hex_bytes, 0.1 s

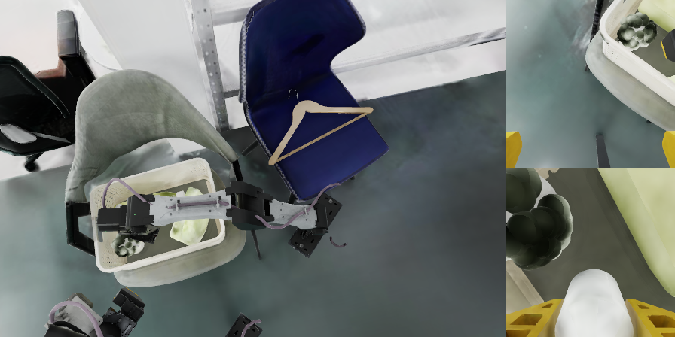R -302 951 137, -20 98 3, 24 2 97, 39. L -308 747 -88, -36 89 28, 60 0 80, 94. Camera 1046, 0 95 32, 100 0 0

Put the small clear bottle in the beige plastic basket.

7D58088CC800800800FFF800800800800800800000
